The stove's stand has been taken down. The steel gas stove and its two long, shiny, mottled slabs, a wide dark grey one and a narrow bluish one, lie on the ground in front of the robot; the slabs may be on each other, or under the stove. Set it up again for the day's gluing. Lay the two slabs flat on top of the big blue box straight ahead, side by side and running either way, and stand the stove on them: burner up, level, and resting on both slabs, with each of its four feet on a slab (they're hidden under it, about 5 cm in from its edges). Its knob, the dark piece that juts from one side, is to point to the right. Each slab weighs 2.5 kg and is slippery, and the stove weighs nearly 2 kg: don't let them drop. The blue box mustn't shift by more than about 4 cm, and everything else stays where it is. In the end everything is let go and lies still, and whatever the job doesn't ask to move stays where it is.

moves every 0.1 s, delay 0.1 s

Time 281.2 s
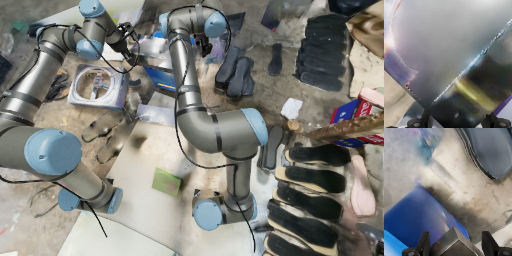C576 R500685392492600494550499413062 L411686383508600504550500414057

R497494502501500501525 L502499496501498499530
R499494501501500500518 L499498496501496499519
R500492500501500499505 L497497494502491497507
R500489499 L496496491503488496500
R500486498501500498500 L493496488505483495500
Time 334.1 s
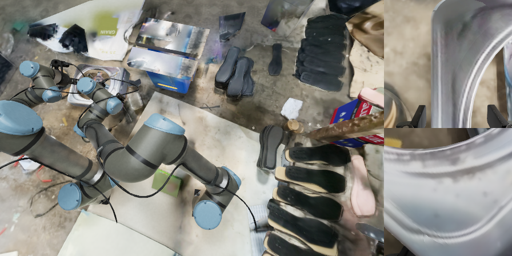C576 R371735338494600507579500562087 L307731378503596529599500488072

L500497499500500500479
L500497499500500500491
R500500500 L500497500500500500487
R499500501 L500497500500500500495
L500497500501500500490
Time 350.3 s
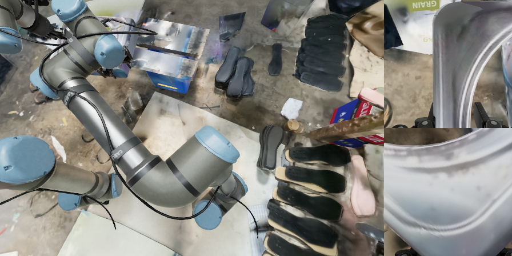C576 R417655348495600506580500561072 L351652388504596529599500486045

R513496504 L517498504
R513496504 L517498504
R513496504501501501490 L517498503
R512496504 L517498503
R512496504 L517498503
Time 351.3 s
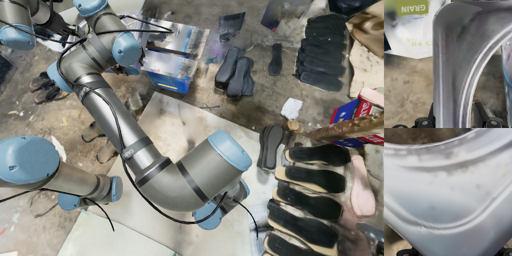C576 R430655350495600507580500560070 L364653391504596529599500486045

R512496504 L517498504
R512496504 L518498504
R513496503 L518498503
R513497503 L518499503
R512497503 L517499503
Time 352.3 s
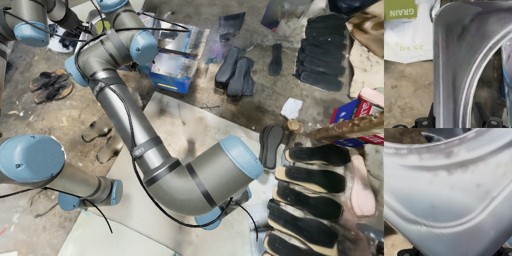C576 R442655353495600507580500560069 L376653394504596529599500486045

R512497503501501500490 L517499503
R513497504 L518500502
R513496505 L518498503
R513496504 L519499502
R513496503 L519499502
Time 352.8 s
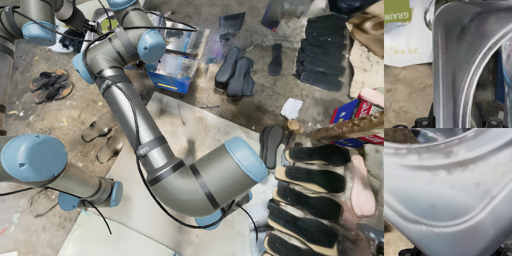C576 R449655354495600507581500559067 L383653395504595530599501485045

R513497503 L518499502
R513496504 L518499503
R512497504 L517499503
R512497504 L517499503
R512497504 L518499502
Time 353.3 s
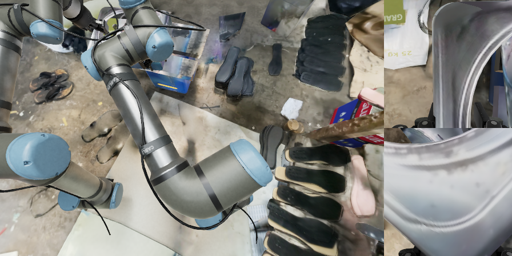C576 R454655355495600507581500559066 L389653397504595529599501485045

R513496504 L518499502
R513496504 L518499502
R512496504 L518499503
R512497504 L518499503
R512497503 L518499502
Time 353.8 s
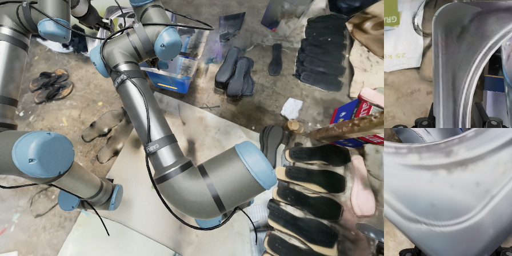C576 R462655357495600507581500559066 L396653398504595530599501485045

R512496503 L518499502
R512496504 L518498502
R512496504501501501490 L518499503
R512497504 L518499503
R512497504 L518499502500502499490
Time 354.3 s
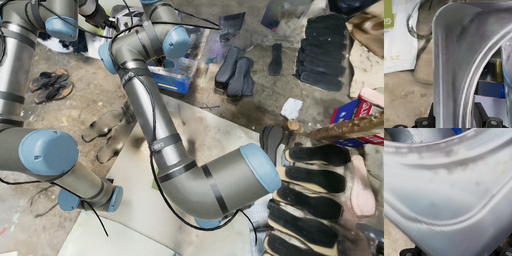C576 R468655358495600507581500558065 L402654400504595530599501485045

R513497504 L518499502
R513496504 L518498502
R513497504 L519498502
R512497504 L518498502
R513497504 L518498502
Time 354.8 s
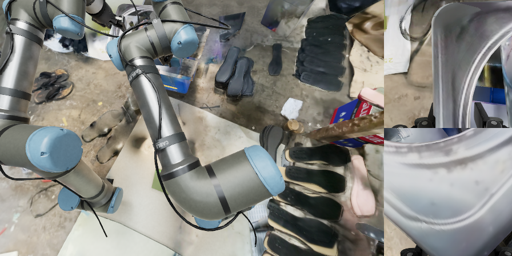C576 R474655359495600507581500558064 L409654401504596529599500484045

R513497504 L518498502
R513497504 L518498502
R512497504 L518498503
R512498504 L518498503
R512498504 L517499503
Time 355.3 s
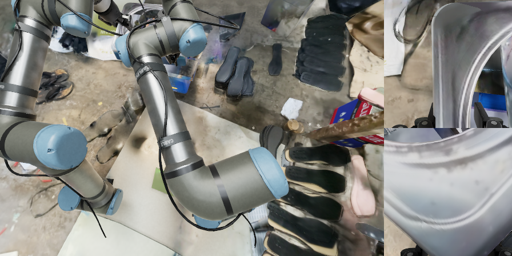C576 R481655360495600507581500558063 L415654403505596529599500484045

R512499504 L517500502
R507499504 L512500501
R506501503 L511501500
R505503503 L511503500
R505503503 L511503501
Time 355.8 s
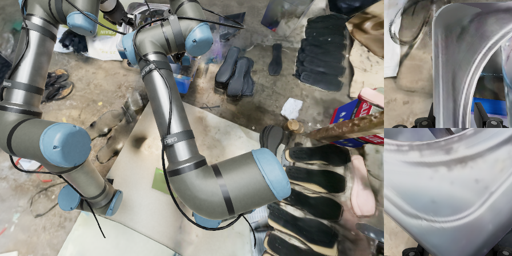C576 R485657361495600507581500558061 L420655404504596529599500484045

R503503503 L509503501
R501504503 L507504500
R501506502 L507506500
R500504502 L506505499
R500504502 L505504499
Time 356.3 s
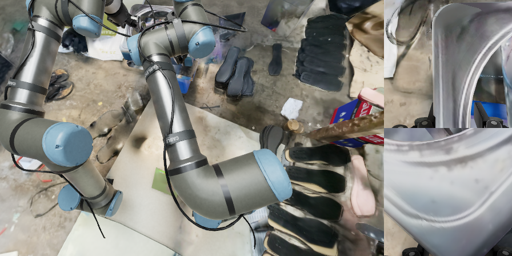C576 R487659361495600507581500558061 L421658404504596529599500484045

R499503502 L505504499
R499504502 L504503499
R499503501 L504502499
R499503501 L504502498
R499501501 L505501498
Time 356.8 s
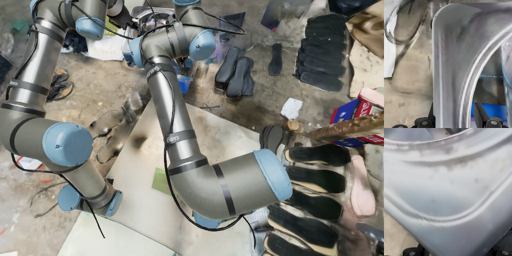C576 R487662361495600507581500558061 L421661404504596529599500484045

R499500502 L505500499
R498500502 L504499499
R498501502 L504500498
R498501501 L504501498
R498500502 L504499498
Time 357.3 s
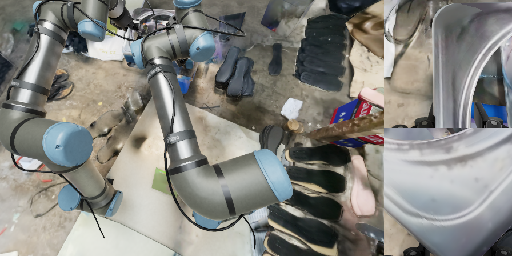C576 R487663361495600507581500558059 L421663404504596529599500484045

R498499502 L504498498
R498500502 L504498498
R498499502 L504498498
R498499502 L504498498
R498499502 L504498498
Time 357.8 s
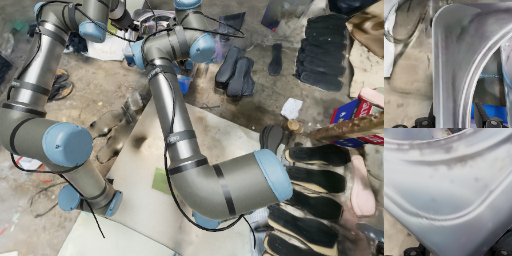C576 R487664361495600507581500558059 L421664404504596529599500484045

R498500502 L504498498
R498500501 L504499498
R498500501 L504499498
R498500501 L504500498
R498499501 L504500498
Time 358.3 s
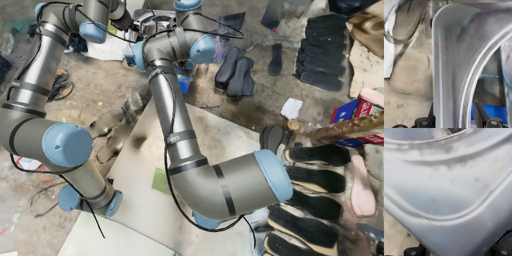C576 R487665362495600507581500558059 L421664405504595530599500484045

R498499501 L504499498
R498498501 L504499498
R498498501 L504499498
R498498501 L504499498
R498498501 L504499498
R498498501 L504499498
R498498501 L504499498
R498498501 L504499498
R498498501 L504499498
R498498501 L504499498
R498498501 L504499498
R498498501 L504499498
R499498500501500501529 L503499498499501500530
R500498500501500501528 L502499499499501500530
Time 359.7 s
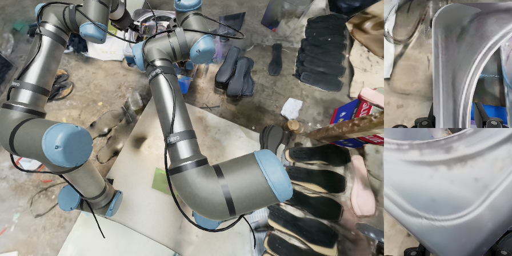C576 R487665362495600507581500558059 L421664405504595529599500484045

R500493500501500500528 L502494499500501500530
R501488500501500500520 L501491500500500500520
R501483500501500500507 L500486500500500500508
R500482500 L501483500
R500481500 L501485500
